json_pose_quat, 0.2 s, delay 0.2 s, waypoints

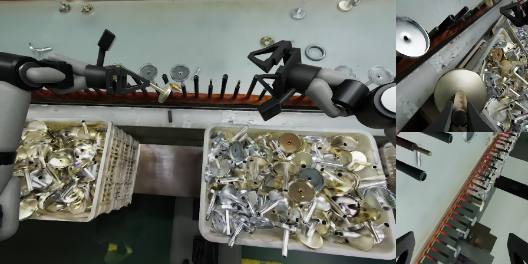R 577 -116 290, 58 70 -42, 7 47 88, 82. L 547 181 262, 16 -90 -42, -60 -42 68, 12. Base. Camera 290 -9 651, 30 8 -95, 7 -100 -7
{"right": {"position": [0.577, -0.116, 0.290], "rotation": [0.246, 0.186, 0.823, 0.478], "gripper": 0.082}, "left": {"position": [0.547, 0.181, 0.262], "rotation": [0.487, 0.810, -0.229, 0.234], "gripper": 0.012}, "base": [0.000, 0.000, 0.000]}

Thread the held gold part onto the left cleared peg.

{"right": {"position": [0.570, -0.072, 0.309], "rotation": [0.229, 0.226, 0.746, 0.583], "gripper": 0.084}, "left": {"position": [0.561, 0.145, 0.285], "rotation": [0.574, 0.769, -0.145, 0.239], "gripper": 0.000}, "base": [0.000, 0.000, -0.001]}
